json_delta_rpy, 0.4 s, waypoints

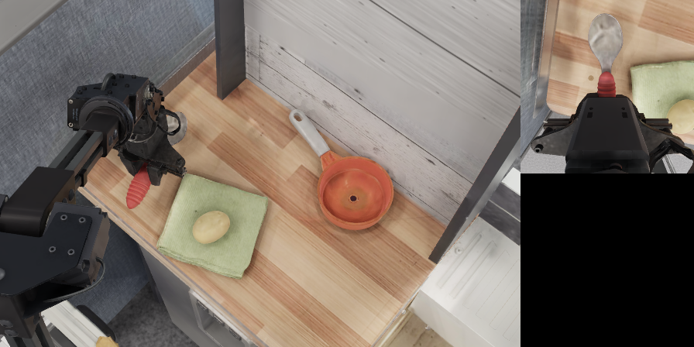R 240 160 50, -3 0 -100, 29 -96 -1, 20. Camera 41 -188 837, 32 29 -90, 66 -75 0

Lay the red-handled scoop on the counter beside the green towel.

{"arm": {"position": {"x": 0.7, "y": 10.9, "z": -17.9}, "rotation": {"roll": -0.1, "pitch": 0.0, "yaw": -3.6}, "grip": 0.14}}
